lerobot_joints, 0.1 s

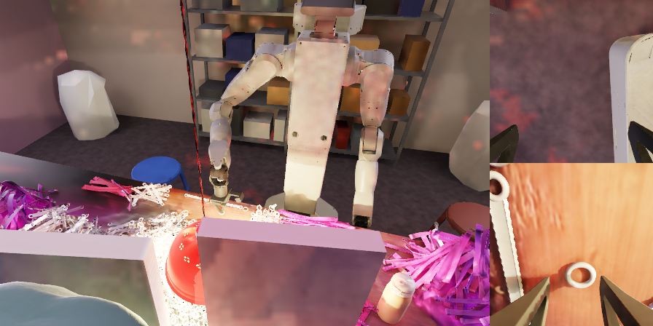R joints 24 -39 6 111 52 -19 78, 309 -345 27, 0 3 -100, 100 -4 0, 41. L joints -28 10 -2 -61 0 23 2, 116 333 -320, 18 8 -98, -12 -99 -10, 89. Torso joints -213. Base. Camera 1266 34 986, -79 -22 -57, -27 96 0
{"right_j1.pos": 24.1, "right_j2.pos": -39.1, "right_j3.pos": 5.7, "right_j4.pos": 110.7, "right_j5.pos": 51.9, "right_j6.pos": -19.2, "right_j7.pos": 78.2, "right_grip.pos": 46, "left_j1.pos": -27.6, "left_j2.pos": 10.5, "left_j3.pos": -2.2, "left_j4.pos": -60.6, "left_j5.pos": 0.3, "left_j6.pos": 22.7, "left_j7.pos": 2.2, "left_grip.pos": 99, "t1.pos": -213.1, "forward.pos": 0.0, "left.pos": 0.0, "turn_left.pos": 0.0}

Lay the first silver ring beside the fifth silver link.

{"right_j1.pos": 24.0, "right_j2.pos": -39.0, "right_j3.pos": 5.7, "right_j4.pos": 110.1, "right_j5.pos": 52.0, "right_j6.pos": -19.2, "right_j7.pos": 77.9, "right_grip.pos": 47, "left_j1.pos": -27.6, "left_j2.pos": 10.5, "left_j3.pos": -2.2, "left_j4.pos": -60.6, "left_j5.pos": 0.3, "left_j6.pos": 22.7, "left_j7.pos": 2.2, "left_grip.pos": 99, "t1.pos": -213.1, "forward.pos": -0.1, "left.pos": 0.0, "turn_left.pos": 0.0}
